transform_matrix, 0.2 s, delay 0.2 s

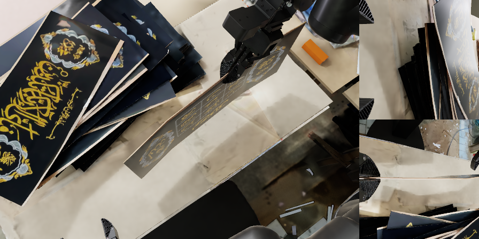R 355 -265 337, -10 50 -86, 99 8 -6, 2. L 276 233 138, 82 -11 -57, -14 -99 -2, 105. Camera 185 -15 1021, 21 -14 -97, -56 -83 0
right matrix: -0.040 0.995 -0.096 0.355 0.860 0.083 0.504 -0.265 0.509 -0.062 -0.859 0.337; gripper: 0.002
left matrix: 0.559 -0.143 0.817 0.276 -0.094 -0.990 -0.109 0.233 0.824 -0.015 -0.567 0.138; gripper: 0.105

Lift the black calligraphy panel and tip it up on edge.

right matrix: -0.029 0.993 -0.117 0.363 0.858 0.085 0.506 -0.261 0.512 -0.086 -0.854 0.341; gripper: 0.000
